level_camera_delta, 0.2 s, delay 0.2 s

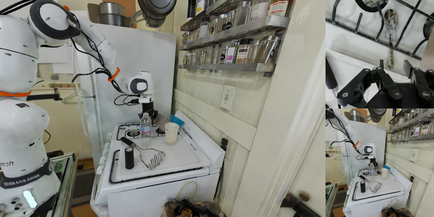R -74 381 767, 8 100 -5, 80 -3 60, 44. Camera 507, 2 32 95, 100 -5 0

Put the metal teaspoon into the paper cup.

R512539492498497497486
